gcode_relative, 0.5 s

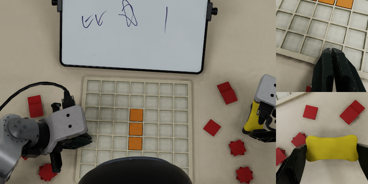R 282 -247 45, 23 51 -83, 90 -43 -1, 68. L 259 79 17, 12 -69 -71, -98 -19 1, 3. Camera -4 7 864, 39 -3 -92, -4 -100 2

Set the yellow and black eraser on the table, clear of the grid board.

T1 G91 G1 X-10.2 Y-53.9 Z-7.3 A0.0 B-0.1 C-6.9 S57.1
T2 G91 G1 X-1.2 Y0.9 Z-3.0 A0.0 B0.0 C0.0 S2.3
